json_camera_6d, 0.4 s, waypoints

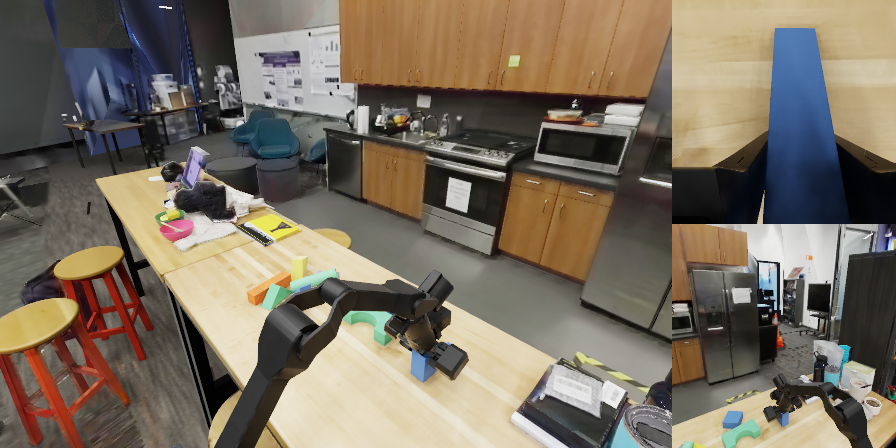R 215 307 801, 37 69 62, 63 31 -71, 32. Camera 665, -3 -90 -43
{"arm": {"position": [0.215, 0.307, 0.801], "rotation": [0.683, -0.655, 0.322, 0.631, 0.308, -0.712], "gripper": 0.032}}

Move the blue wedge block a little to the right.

{"arm": {"position": [0.216, 0.313, 0.805], "rotation": [0.684, -0.656, 0.320, 0.631, 0.312, -0.710], "gripper": 0.052}}
